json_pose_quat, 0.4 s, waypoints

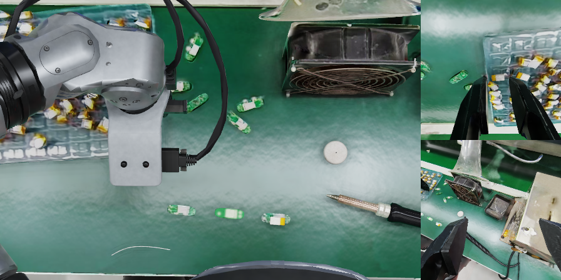R 165 -277 265, 72 34 -61, 39 -92 -5, 80. L 243 113 32, -2 0 -100, -2 100 0, 24. Camera 109 39 753, 14 1 -99, 3 -100 0
{"right": {"position": [0.165, -0.277, 0.265], "rotation": [0.110, -0.881, -0.166, -0.429], "gripper": 0.080}, "left": {"position": [0.243, 0.113, 0.032], "rotation": [0.008, 0.011, -1.000, -0.002], "gripper": 0.024}}

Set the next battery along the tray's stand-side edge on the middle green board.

{"right": {"position": [0.165, -0.277, 0.266]}, "left": {"position": [0.248, 0.116, 0.022], "rotation": [0.005, 0.024, -1.000, 0.001]}}
